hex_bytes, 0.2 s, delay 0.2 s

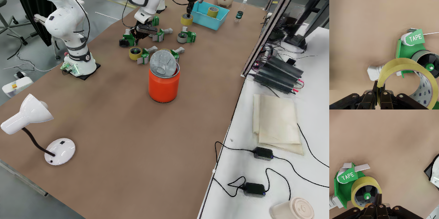R -139 683 1027, -35 94 2, -88 -32 -35, 0. L 242 709 1458, 0 100 0, -37 0 -93, 8. Camera 863, 5 81 58, 100 -6 0

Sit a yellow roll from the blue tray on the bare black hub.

6D484B8C47F4790719FFE75494881781280779FFF5
